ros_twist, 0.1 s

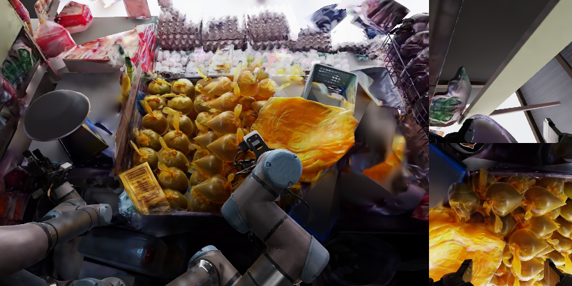R 381 -308 316, 48 2 -88, -3 100 1, 88. L 478 551 222, 61 53 59, -49 -32 81, 87. Camera 3 -206 1075, 51 6 -86, 3 -100 -5

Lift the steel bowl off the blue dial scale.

right_twist: {linear: {x: 0.000, y: 0.000, z: 0.000}, angular: {x: 0.00, y: 0.00, z: 0.00}}
right_gripper: {position: 0.088}
left_twist: {linear: {x: 0.011, y: -0.101, z: -0.015}, angular: {x: 0.21, y: -0.17, z: -0.84}}
left_gripper: {position: 0.088}
